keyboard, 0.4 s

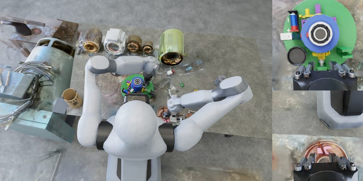R 262 1244 400, 1 100 0, -100 1 7, 36. L 92 1160 643, -1 100 1, 54 0 84, 42. Camera 1291, 1 89 46, 100 -1 0

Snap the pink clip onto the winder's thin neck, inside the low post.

R> f8
